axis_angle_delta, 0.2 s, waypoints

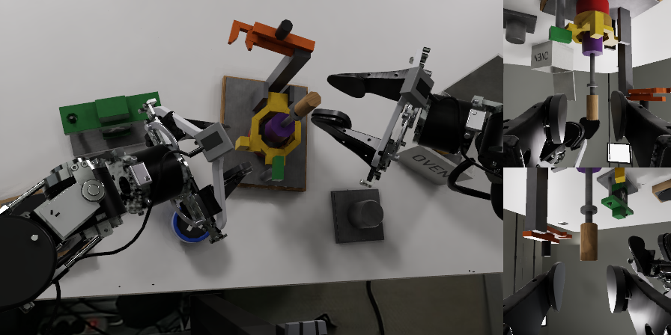R 314 -15 245, 41 80 -44, -89 46 0, 47. L 258 92 201, 41 -79 -46, 89 46 0, 45. Camera 145 200 707, 17 -25 -95, -2 -97 25

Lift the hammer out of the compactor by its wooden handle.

right position: 0.0 0.6 -0.8; rotation: 0.04 -0.03 1.00 0.5; gripper: 4.6
left position: 0.0 0.1 -0.1; rotation: 0.71 0.70 0.04 0.3; gripper: 4.5
